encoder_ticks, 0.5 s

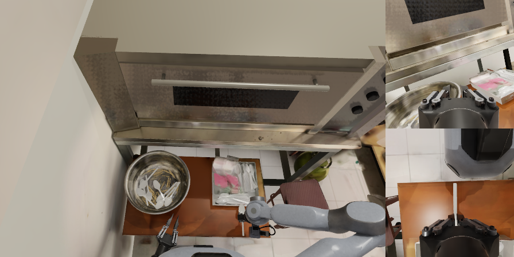R joints -134 -31 65 131 -35 8 -54, 262 -228 48, 5 2 -100, 1 100 2, 6. L joints 132 -74 -20 -133 22 -22 -11, 247 103 192, 94 -32 -10, -33 -91 -25, 24. Camera 59 50 1316, 50 -1 -87, 1 -100 2
520,1692,2782,3538,1654,2144,1429,6,3552,1206,1824,540,2293,1801,1918,24

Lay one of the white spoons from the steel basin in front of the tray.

490,1693,2759,3521,1613,2141,1449,0,3547,1231,1835,542,2290,1808,1895,25
